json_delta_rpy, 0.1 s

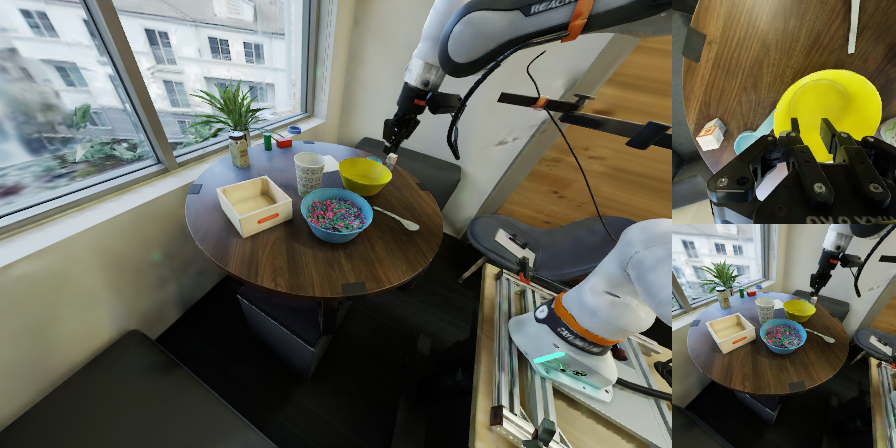R 584 -93 144, 13 -3 -99, 30 95 1, 30. Camera 410 529 374, 33 -67 -66, -83 -54 13

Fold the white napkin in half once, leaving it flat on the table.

{"arm": {"position": {"x": 7.3, "y": -3.3, "z": -0.5}, "rotation": {"roll": 0.1, "pitch": -0.2, "yaw": -0.5}, "grip": 0.33}}
